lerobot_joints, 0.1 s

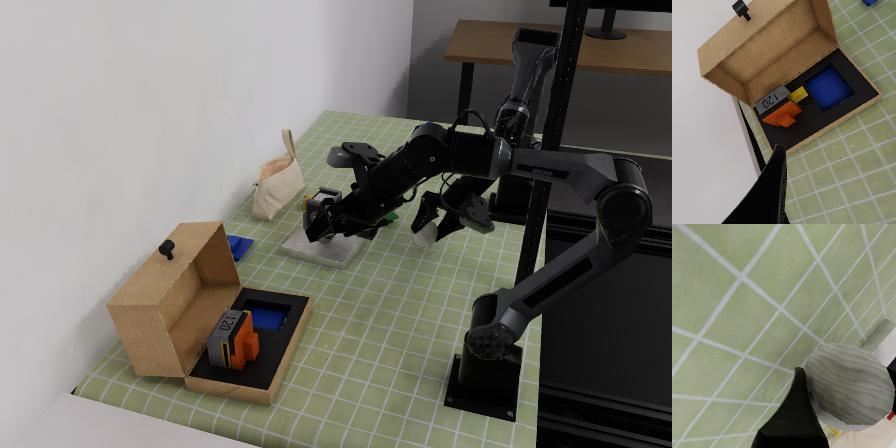R joints 80 90 -36 -59 36 -4, 161 -39 67, 55 20 -81, 60 58 55, 58. L joints 0 55 -52 0 48 32, 259 307 253, 71 -2 -70, -36 -87 -34, 81. Camera 0 1059 745, 27 -81 -52, -95 -32 0
{"right_j1.pos": 80.0, "right_j2.pos": 89.6, "right_j3.pos": -36.2, "right_j4.pos": -59.1, "right_j5.pos": 35.9, "right_j6.pos": -3.6, "right_grip.pos": 58, "left_j1.pos": -0.1, "left_j2.pos": 55.3, "left_j3.pos": -51.5, "left_j4.pos": 0.1, "left_j5.pos": 48.4, "left_j6.pos": 31.8, "left_grip.pos": 81}

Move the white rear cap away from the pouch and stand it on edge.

{"right_j1.pos": 85.7, "right_j2.pos": 93.9, "right_j3.pos": -38.8, "right_j4.pos": -61.0, "right_j5.pos": 42.2, "right_j6.pos": -4.8, "right_grip.pos": 17, "left_j1.pos": -0.1, "left_j2.pos": 55.3, "left_j3.pos": -51.5, "left_j4.pos": 0.1, "left_j5.pos": 48.4, "left_j6.pos": 31.8, "left_grip.pos": 81}
